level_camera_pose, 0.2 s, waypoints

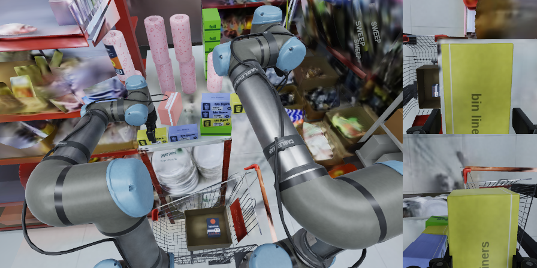R 164 558 618, 0 100 -1, 7 -1 -100, 57. L -250 795 652, 1 100 0, -12 0 99, 79. Camera 830, -2 77 64, 100 3 0
R541640404500600499507499400057 L438699413501600500488500599079

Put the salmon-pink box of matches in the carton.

R541640404500600499507499400017 L437693413501600500488500599078
